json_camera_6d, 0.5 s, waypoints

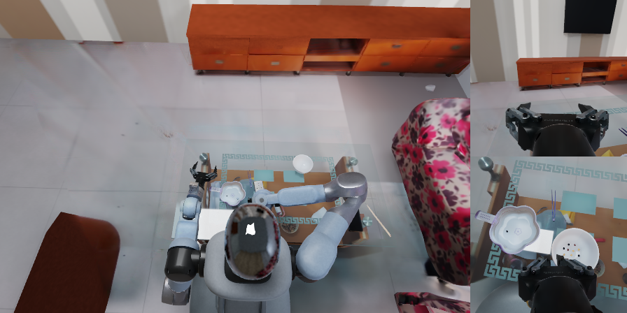R 104 243 1356, -5 20 98, 99 -12 7, 14. L -155 37 1391, 18 -69 70, 98 18 -8, 103. Camera 1384, 1 -48 -88
{"right": {"position": [0.104, 0.243, 1.356], "rotation": [-0.130, -0.973, 0.192, 0.990, -0.117, 0.075], "gripper": 0.014}, "left": {"position": [-0.155, 0.037, 1.391], "rotation": [0.066, -0.701, -0.710, 0.981, 0.176, -0.082], "gripper": 0.103}}

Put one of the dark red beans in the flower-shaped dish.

{"right": {"position": [0.152, 0.264, 1.345], "rotation": [-0.136, -0.971, 0.195, 0.989, -0.123, 0.079], "gripper": 0.014}, "left": {"position": [-0.155, 0.037, 1.391], "rotation": [0.066, -0.701, -0.710, 0.981, 0.176, -0.082], "gripper": 0.103}}
